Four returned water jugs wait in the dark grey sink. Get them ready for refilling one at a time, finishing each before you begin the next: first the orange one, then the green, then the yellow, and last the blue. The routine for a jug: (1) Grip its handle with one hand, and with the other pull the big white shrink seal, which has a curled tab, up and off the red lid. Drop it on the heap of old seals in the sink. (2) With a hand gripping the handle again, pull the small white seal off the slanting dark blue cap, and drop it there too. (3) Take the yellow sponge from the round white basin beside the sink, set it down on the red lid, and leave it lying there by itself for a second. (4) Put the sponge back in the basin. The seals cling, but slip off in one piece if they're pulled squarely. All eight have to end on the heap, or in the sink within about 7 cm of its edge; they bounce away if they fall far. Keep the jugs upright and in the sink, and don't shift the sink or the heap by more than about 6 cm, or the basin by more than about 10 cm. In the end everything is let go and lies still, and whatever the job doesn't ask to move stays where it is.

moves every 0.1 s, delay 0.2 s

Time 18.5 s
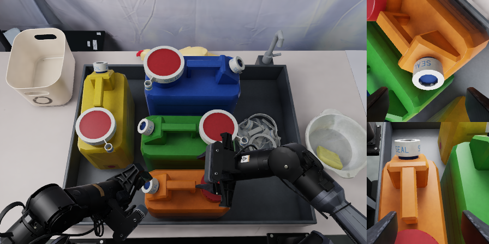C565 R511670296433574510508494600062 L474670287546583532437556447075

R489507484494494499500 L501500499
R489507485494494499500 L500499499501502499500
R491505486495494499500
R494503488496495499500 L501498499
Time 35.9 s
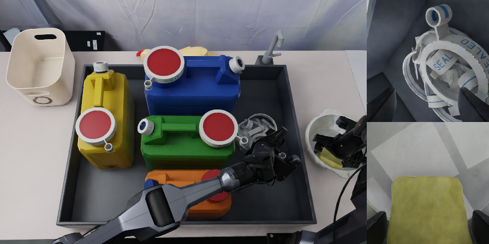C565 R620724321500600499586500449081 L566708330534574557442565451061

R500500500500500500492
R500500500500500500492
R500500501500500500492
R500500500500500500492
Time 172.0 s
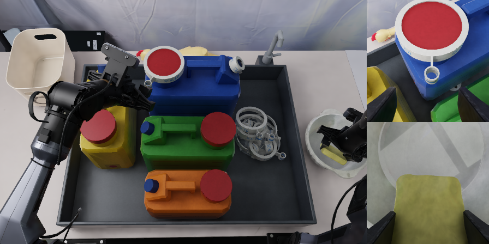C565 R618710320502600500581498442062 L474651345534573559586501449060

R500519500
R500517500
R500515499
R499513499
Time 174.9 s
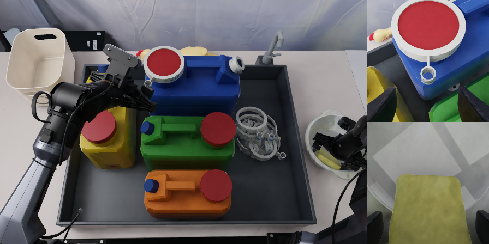C565 R618721320500600499581500441090 L475651344534573559586500449060

R500471502
R498471502501501499500
R489466509503504499500
R480462516506506499500
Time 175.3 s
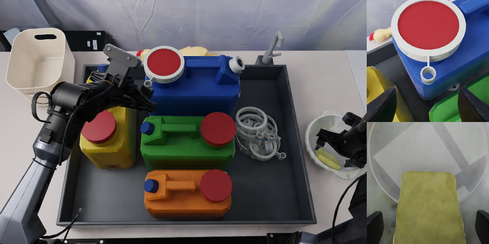C565 R619714320500600500581500441090 L475651344534573559586500449060

R472464520508507500500
R467467521508508501500
R465471521508509502500
R465472520508509503500
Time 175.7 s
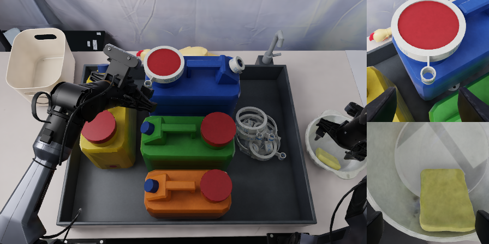C565 R615705324501600504578502437090 L475651344534573559586500449060

R464472520509509503500
R464472520509508504500
R464471520509508504500
R464471519508508505500
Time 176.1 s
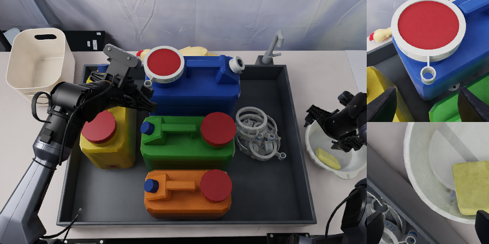C565 R602696331500599514570510430090 L475651344534573559586500449060

R463471518508508505500
R463471517508508505500
R463471516509508506500
R463471516509508507500
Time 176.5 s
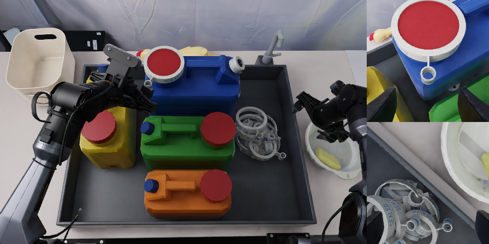C565 R591688337497598522563519425090 L475651344534573559586500449060

R463470516509507507500
R462470516509507507500
R462469515509507508500
R462469514509507509500
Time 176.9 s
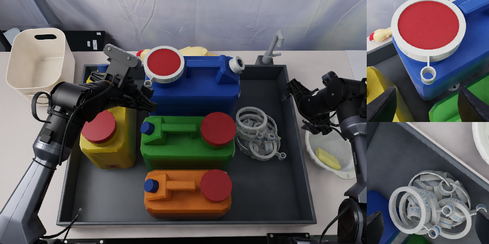C565 R581682342493595529555528422090 L475651344534573559586500449060

R462469513509507509500
R462468513509507510500
R462467513509507510500
R462466513509507511500
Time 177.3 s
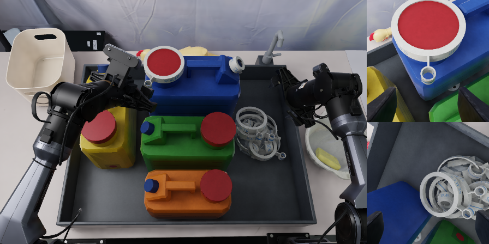C565 R569674346488592537546538420090 L475651344534573559586500449060

R462467513509507511500
R461468512508507512500
R460470512507506513500
R459473513507506513500
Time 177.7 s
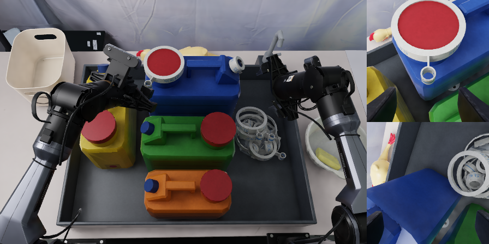C565 R556664350481587546534550420090 L475651344534573559586500449060

R458477513505506513500
R456480513505505513500
R455483512504505513500
R456486512503505513500
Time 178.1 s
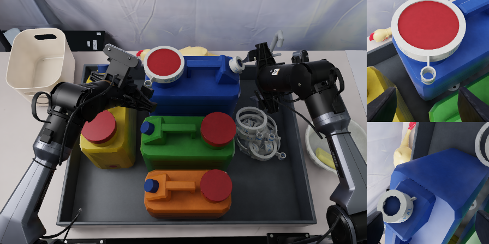C565 R543656353473581552521558421090 L475651344534573559586500449060

R468490509502503509500
R472491508502503508500
R473492508502502507500
R474491508502503508500
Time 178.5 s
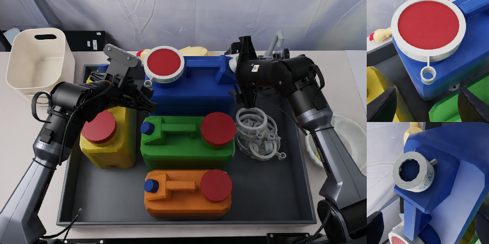C565 R532653356467577554511560421090 L475651344534573559586500449060

R478492507502502506500
R481494506502501505500
R484495507503501504500
R486496506503501503500
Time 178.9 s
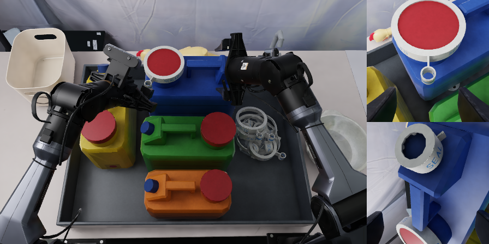C565 R524652358463575555503560420090 L475651344534573559586500449060

R487496506502501503500
R488495506502501503500
R489495506503501502500
R488496506503501502500
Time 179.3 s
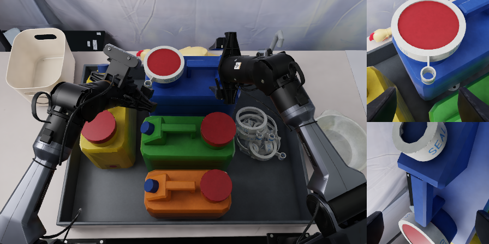C565 R521652359462574556501561420090 L475651344534573559586500449060

R491496505503500502500
R494496504
R496495503
R496495502
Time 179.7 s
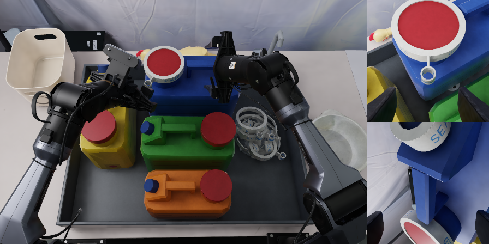C565 R518653360461573556499561421090 L475651344534573559586500449060

R496496502
R496496502
R497496502
R498497501
R499498500
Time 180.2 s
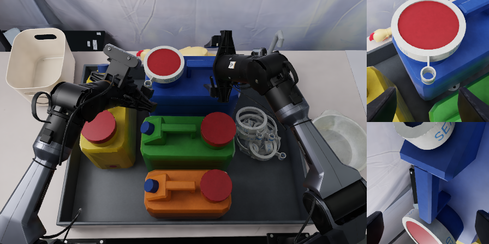C565 R517652360460572557498562421090 L475651344534573559586500449060

hold
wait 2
R497505504500500499495 L503505505
R494511509500500499495 L506510509
R492515513500500499492 L509515513
